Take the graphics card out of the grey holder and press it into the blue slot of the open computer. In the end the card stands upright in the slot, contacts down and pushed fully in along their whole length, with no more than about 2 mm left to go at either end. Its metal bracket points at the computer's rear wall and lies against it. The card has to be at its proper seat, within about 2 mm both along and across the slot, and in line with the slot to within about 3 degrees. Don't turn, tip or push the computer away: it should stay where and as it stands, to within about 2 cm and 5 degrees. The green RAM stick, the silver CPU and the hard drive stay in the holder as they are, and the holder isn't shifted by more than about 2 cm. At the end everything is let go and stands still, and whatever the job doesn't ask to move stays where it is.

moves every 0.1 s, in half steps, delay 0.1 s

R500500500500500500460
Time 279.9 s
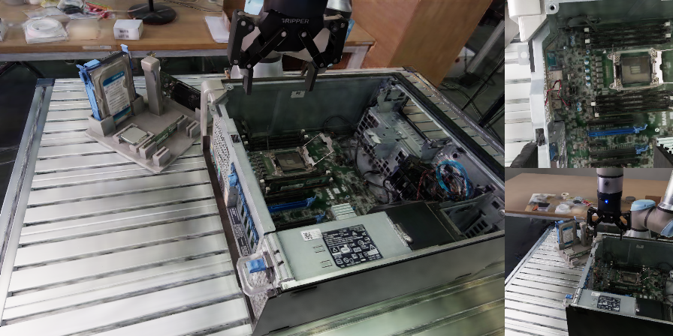C547 R515566346503600502598496518087

R500500500500500500460
R500500500500500500460
hold
R500500500500500500460
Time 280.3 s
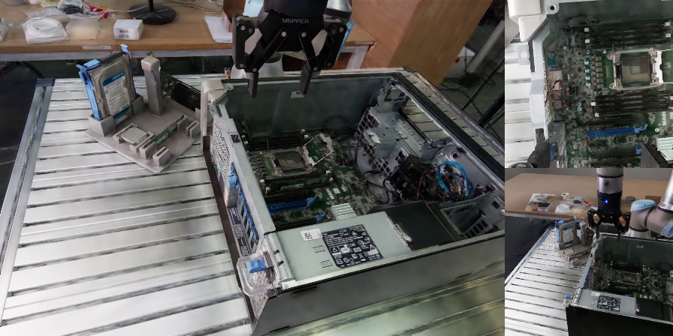C547 R515566346503600502598496518057

R500500500500500500474
R500500500500500500485
R500500500500500500485
hold
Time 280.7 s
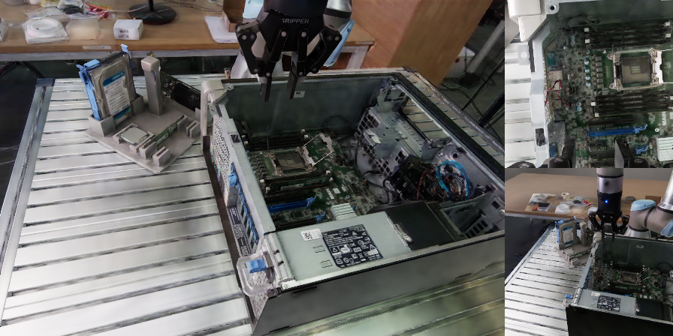C547 R515566346503600502598496518032

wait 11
R497500501
R490500506500498500500
R480500512500494500500
R466500520500490500500
R451500530498486499500
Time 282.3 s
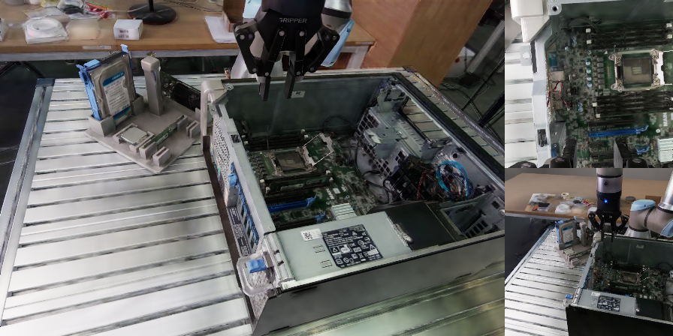C547 R514566347503600502598496520032

R438500541498482499500
R426500551498478499500
R419502560497476501500
R412504568497472501500
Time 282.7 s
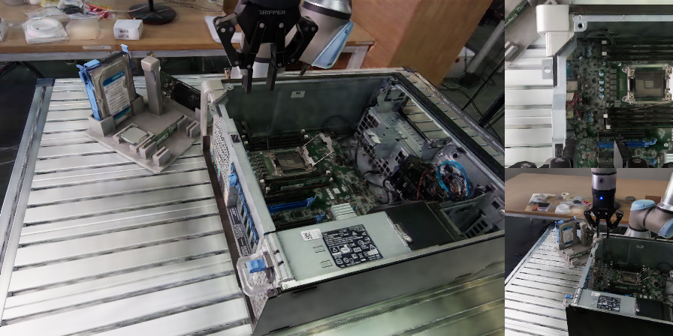C547 R506566352503600502596496527032

R407506577497470501500
R404508587497466501500
R407508595497464501500
R407510602497462501500
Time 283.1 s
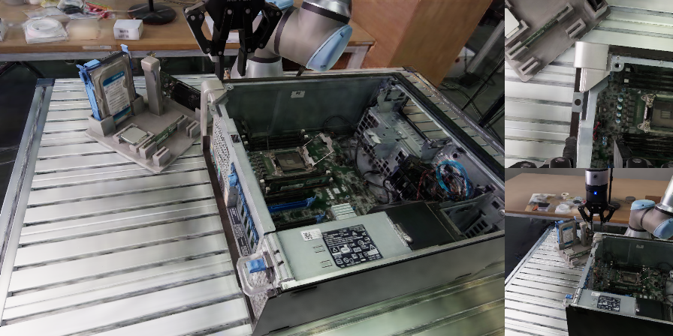C547 R495567361503600501592497540032

R413514608499462502500
R419516610499460502500
R424520613499460502500
R433522614499458502500
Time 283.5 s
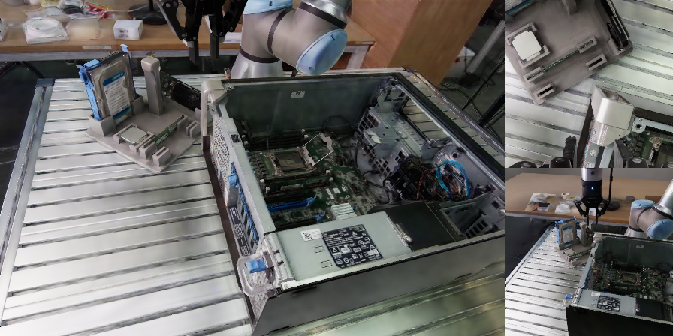C547 R484568374502600500584498554032

R440524613499460502500
R448524611499460502500
R456526608499460502500
R463526605499462502500
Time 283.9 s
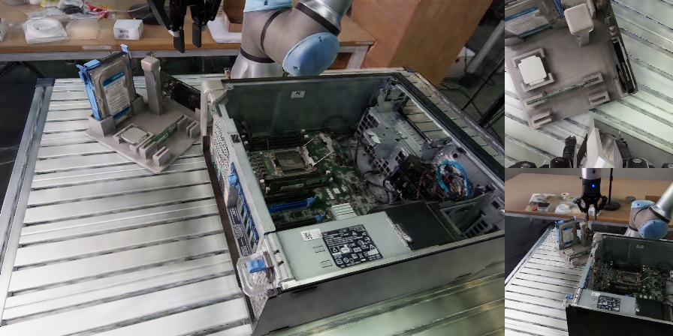C547 R477571388501600500574499568032

R469528597499462502500
R475528591499464502500
R482528583499468502500
R485526576500470500500
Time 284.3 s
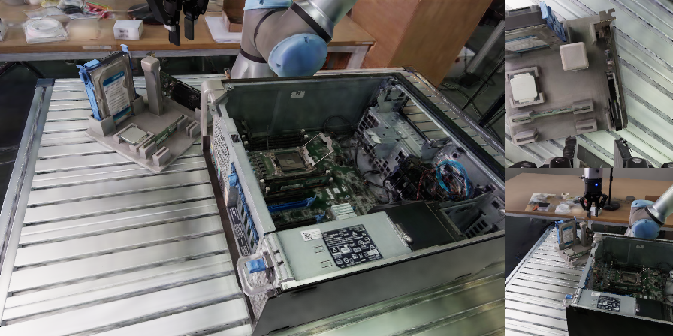C547 R473574399501600500562500578032

R488526567500474500500
R492522557500476500500
R495520547500480500500
R498516538500484500500
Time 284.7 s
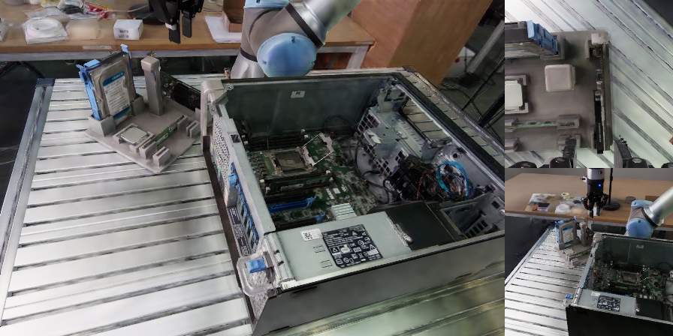C547 R472577407500600500553500585032

R499512527500488500500
R500508516500492500500
R500504509
R500502504
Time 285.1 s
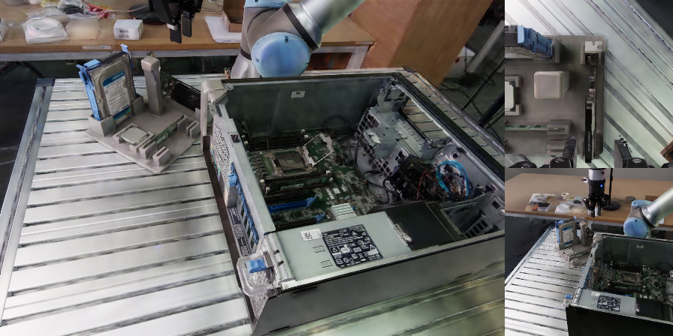C547 R471579410500600500549500587032

hold
hold
hold
hold
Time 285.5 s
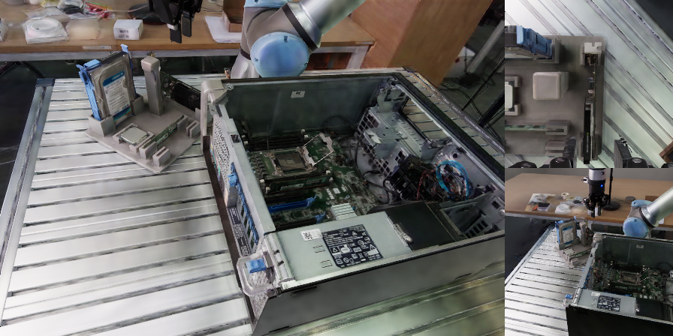C547 R471579410500600500549500587032

R498514499501500503500
R496550495503500504500
R495594493505500507500
R499630490506500510500
R506646489508500511500
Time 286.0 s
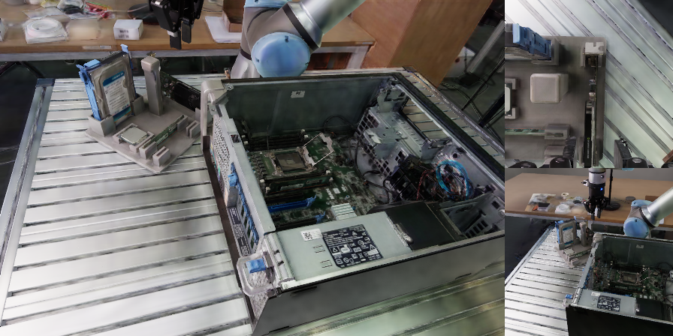C547 R471586410498600501549500587032

R511628492506500510500
R512590495503500506500
R508556498
R505530498
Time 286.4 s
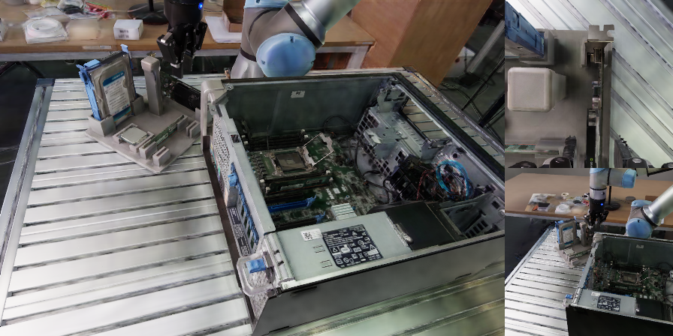C547 R472600409495600503548500587032

R503514499
R501506498
hold
hold
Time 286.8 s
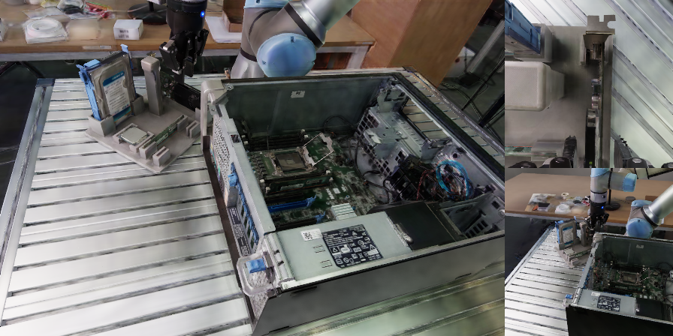C547 R472602409494600503548500587032

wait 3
R497514501
R495546502
R495576502501500503500
R496584503
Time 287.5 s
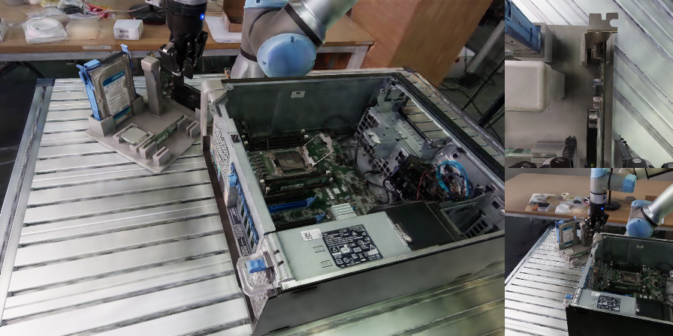C547 R472605409494600503549500587032

R498568504
R501544503
R502524501
R500512500
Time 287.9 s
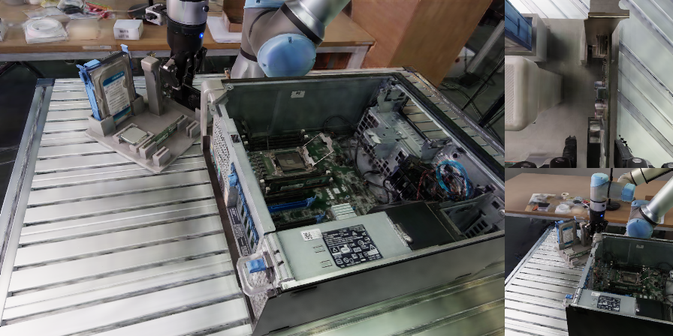C547 R471612409493600504549500587032

R500506500
hold
hold
hold
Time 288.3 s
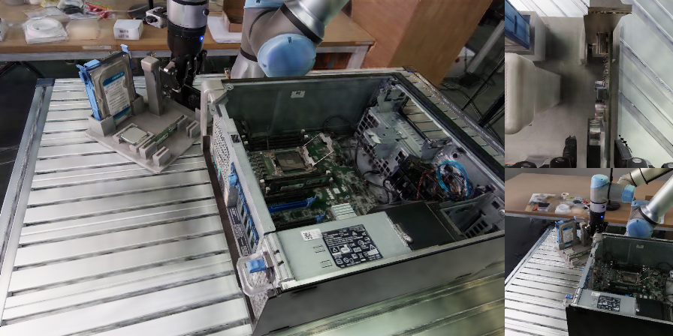C547 R471613409493600504549500587032

hold
hold
R500498500500500500468
R500498500500500500468
R500498500500500500468
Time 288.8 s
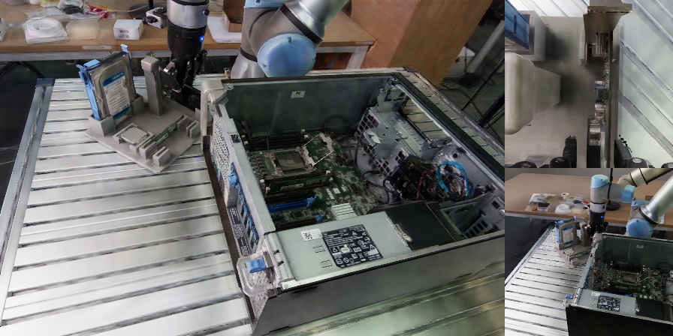C547 R472613409493600504549500587031

hold
R497498501500500500483
R497498501500500500483
R497498501500500500483
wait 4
R501494498
R501486498
R501460498
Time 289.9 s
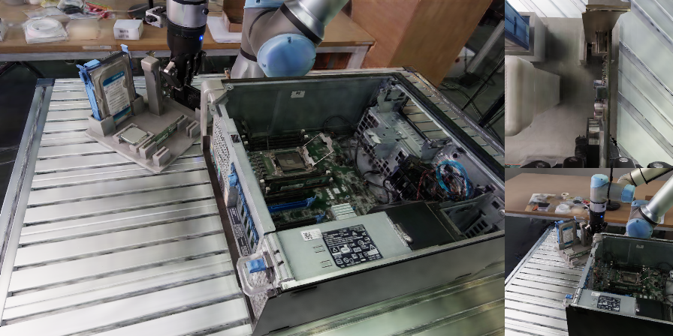C547 R471613409494600504549500587017

R501438498
R502402501
R502374501
R502360501
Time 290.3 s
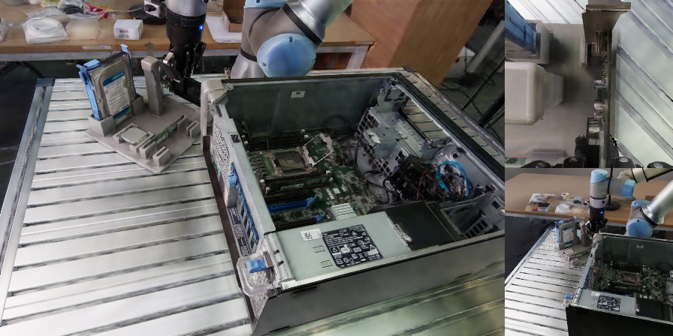C547 R471604409494600504549500587017

R503356499
R503356499
R503358499
R518360485
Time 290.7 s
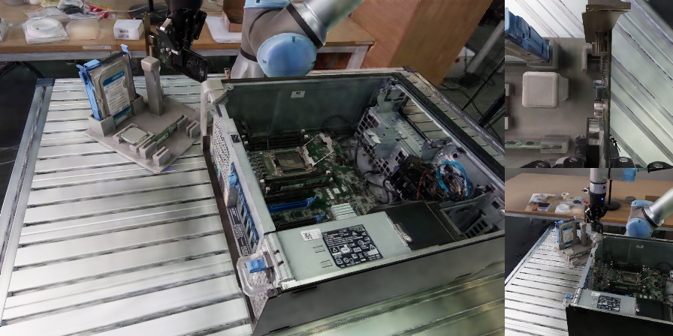C547 R471587409494600504549500587017

R530360471
R530394471
R523428479
R515460485
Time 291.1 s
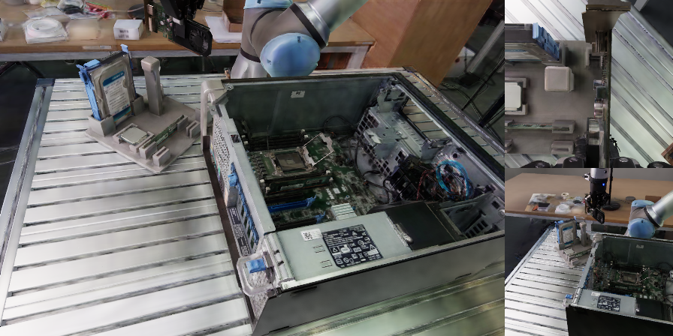C547 R474572406494600504549500587017

R508480493
R505490496
R503496499
hold
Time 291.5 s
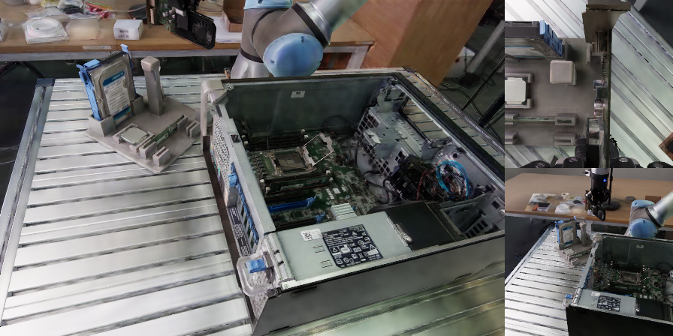C547 R475569406494600504549500587017

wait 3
R500500496500498500490
R502496480500494500490
R504490459498486499490
R511480431498478499490
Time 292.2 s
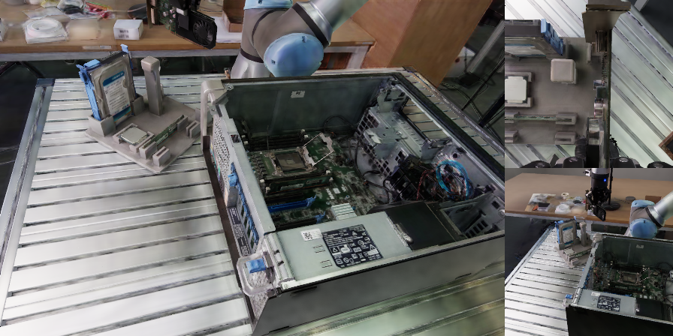C547 R475569404493600504547500588017

R520474401497470496490
R534470372497462496490
R551468345498454495490
R574470324498448495490
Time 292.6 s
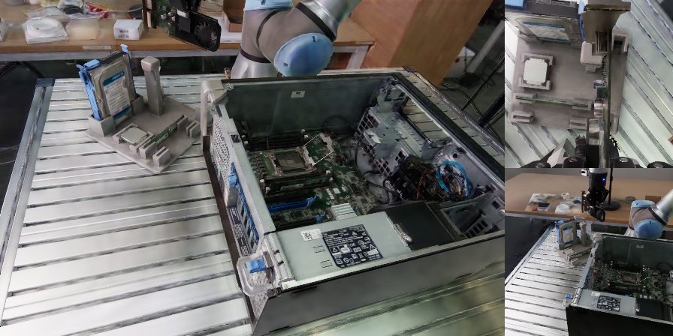C547 R478566392494600502535500594016

R602474307498444495490
R631480296498442495490
R659486293498440495490
R631492344500454496490
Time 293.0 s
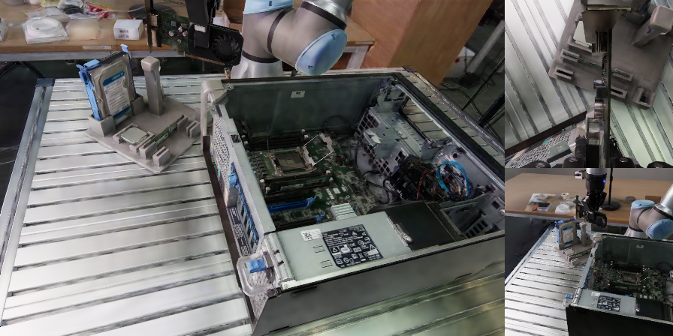C547 R488563372496600500515500599016

R653500351500456496490
R667506362502456496490
R690512367502456496490
R702516378502456496490
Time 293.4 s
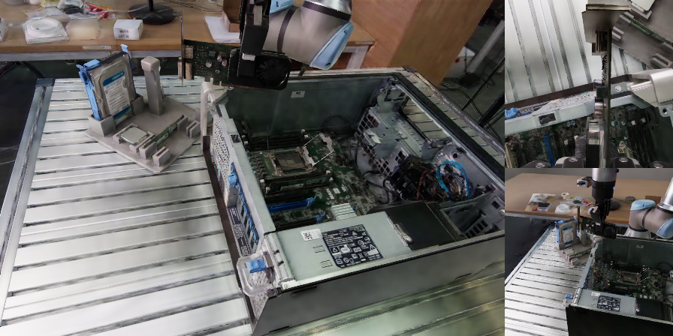C547 R508562351498600500493500600016

R696518398502460496490
R671518421502466496490
R633514445502474496490
R587510466501484498490
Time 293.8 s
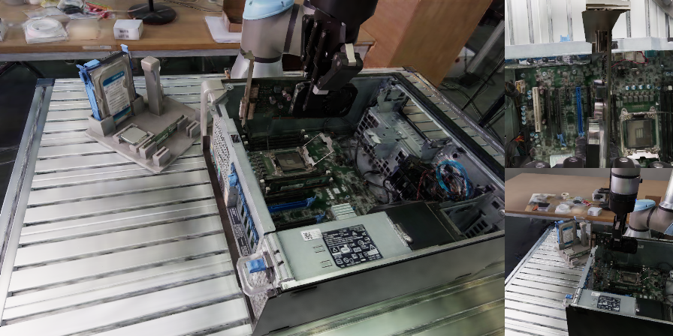C547 R528564340499600500478499598016

R552508481501490498490
R526504489
R515504494
R507502495
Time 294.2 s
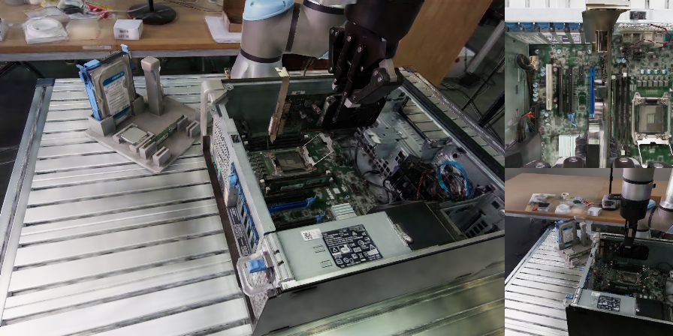C547 R537565337499600501473499596016

R504502497
hold
hold
hold
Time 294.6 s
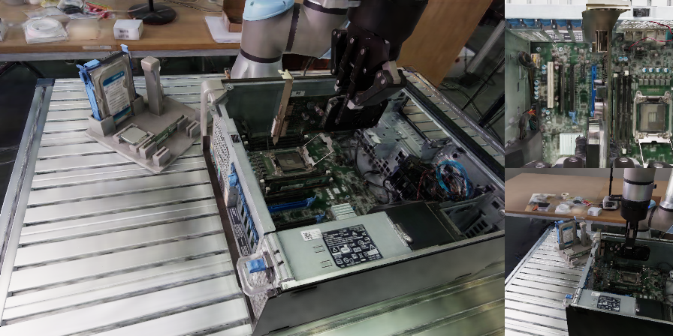C547 R537565336500600501473499596016

hold
R497520496
R493570487
R488636480
R485700482
R483738493
R485738510
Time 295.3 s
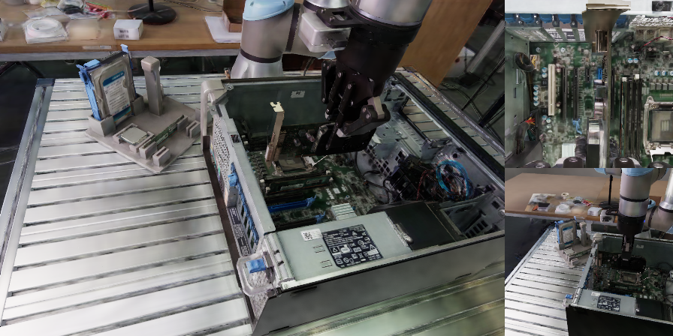C547 R536582334500600501473499596016

R489698519
R493638521
R495582518
R496544511
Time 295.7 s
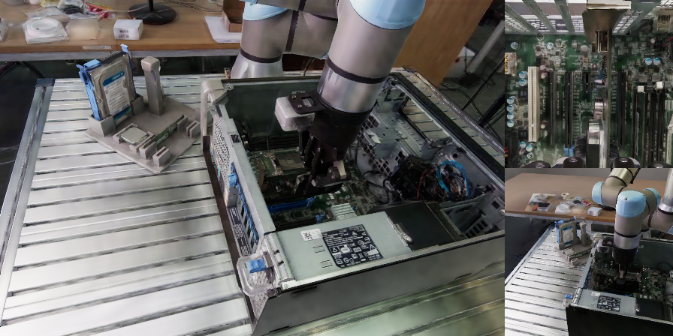C547 R535603335500600501473499596016

R498522508
R497510505
R498506504
R498504504
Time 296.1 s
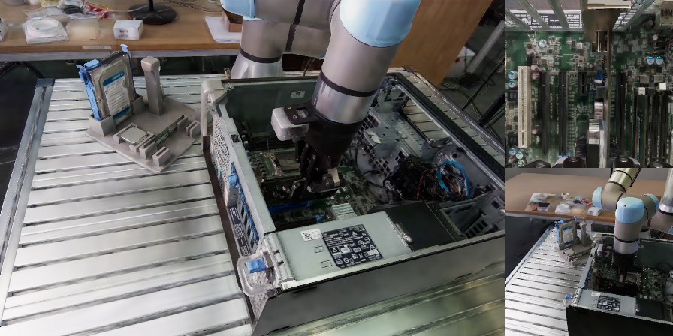C547 R534607336500600501473499596016

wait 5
R498498499
R496498498
R495500497
R495500497
R493500496
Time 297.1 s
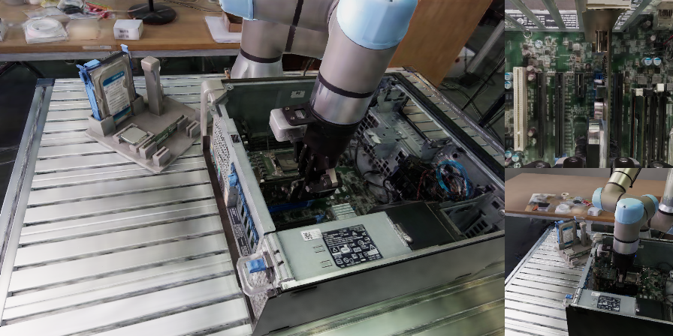C547 R534607336500600501473499596016

R493500496
R493500496
R491502495
R491502495
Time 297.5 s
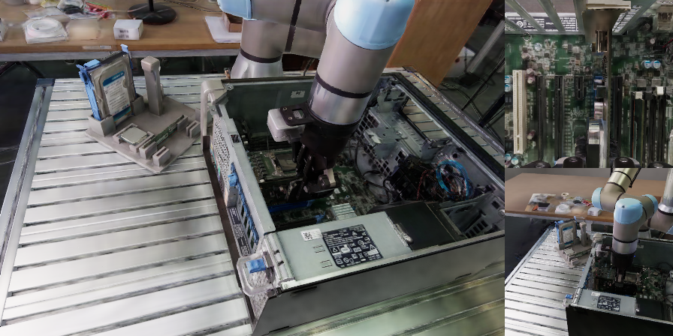C547 R533607336500600501473499596016

R491502495
R493502496
R493502496
R495502497
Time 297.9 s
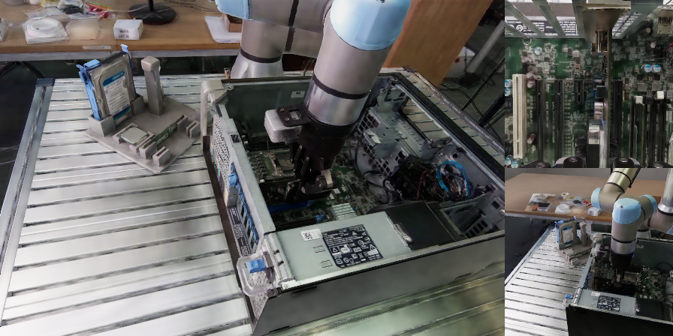C547 R532608336500600501473499596016

R493504496
R493504496
R495504497
R495504497
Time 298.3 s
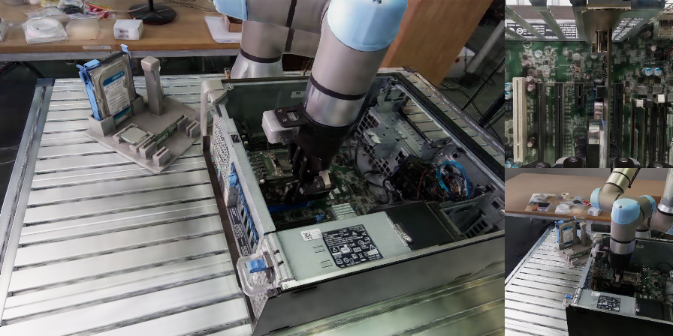C547 R531608336500600501473499596016

R496506498
R496506498
R498504499
hold
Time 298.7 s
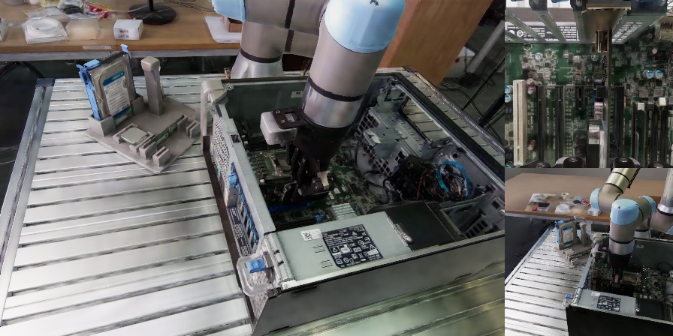C547 R531608335500600501473499596016

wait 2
R501502498
R501504498499500502490
R501504498
R501506498
R502506501
R502506501
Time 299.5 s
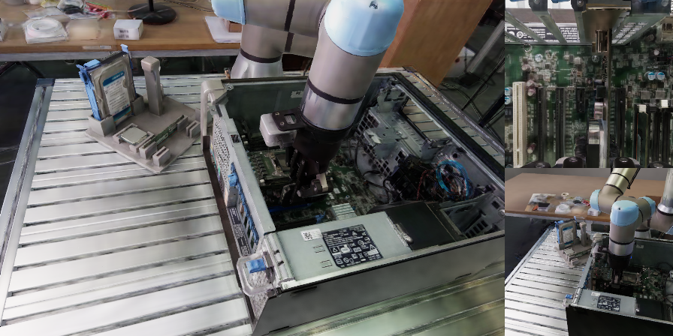C547 R531609335499600501473499596016

R502504501
R502504501
R502504501
R502504501
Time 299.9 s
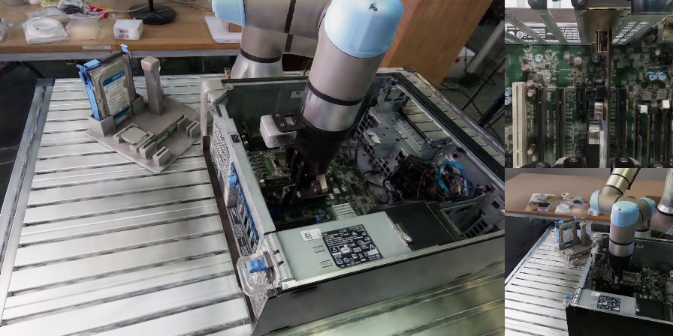C547 R531610335499600500473499596016

R502504501
R504504502
R504504502
R504504502
R504504502
R504504502
R502504501
R502504501
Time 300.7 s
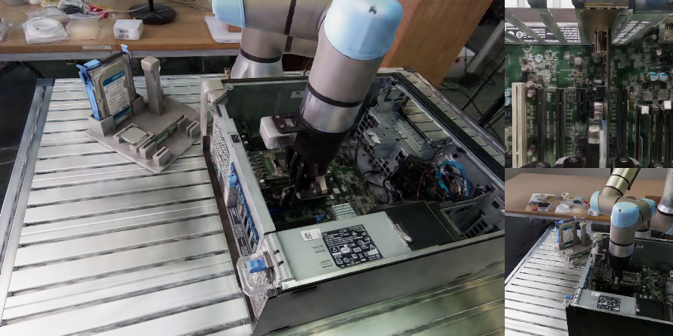C547 R531611335499600500473499596016

R502504501
R501504503
R501504503
R501504503
R501504503
R501504503
R501506503
R502506501
R502506501
R501506503
R501504503
R501504503
R501504503
R501504503
R501504503
R501502503
R501502503
R500500500
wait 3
R500500500500500500519
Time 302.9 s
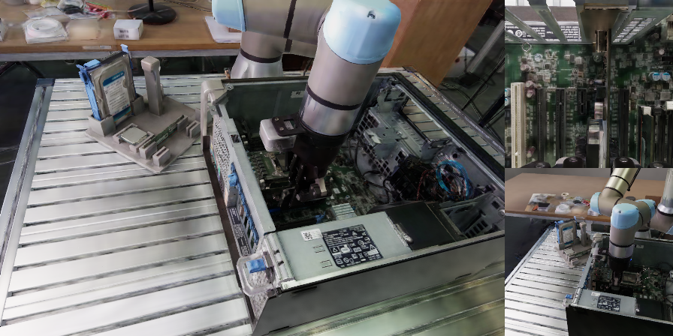C547 R531611335499600500473500596016

R500498500500500500519
R500484500500500500519
R500470500500500500519
R500430500500500500511
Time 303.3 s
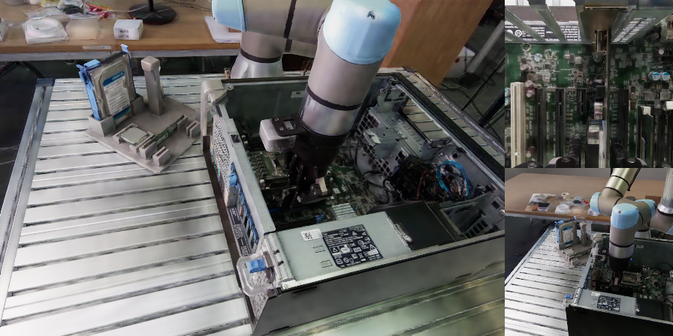C547 R531611335499600501473499596036

R501392498
R505360498
R507336499
R511326501
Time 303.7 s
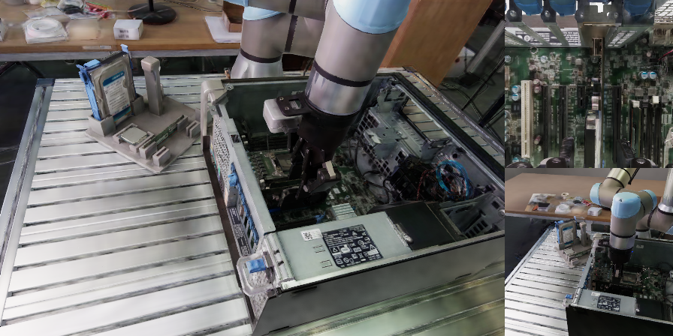C547 R531599335499600501473499596036

R514324503
R511364504
R510406503
R505444503
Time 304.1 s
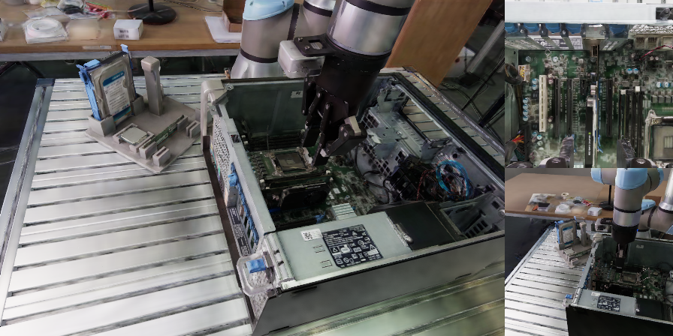C547 R532582335499600501473499596036

R502470501
R503484499
R501492498
hold
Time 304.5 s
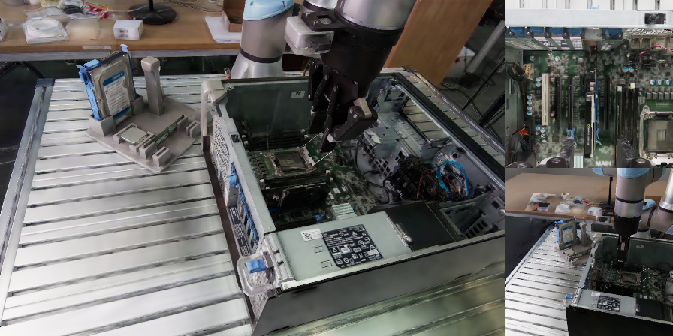C547 R533576335499600500473499596036

hold
hold
hold
hold
R500504500
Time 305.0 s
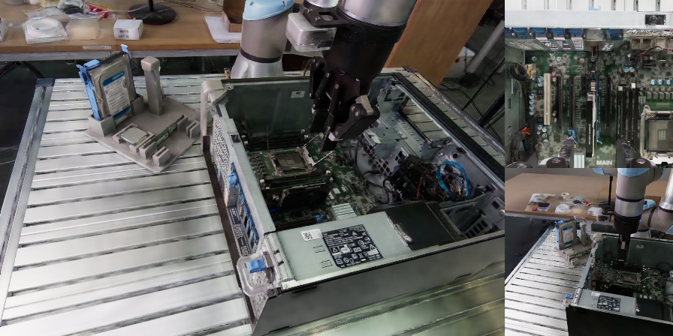C547 R533576335499600500473500596036

R499504502
R501504503
hold
hold
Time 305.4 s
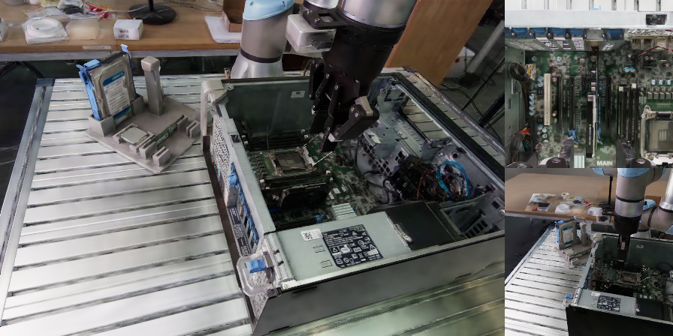C547 R533577335499600500473500596036

hold
hold
hold
hold
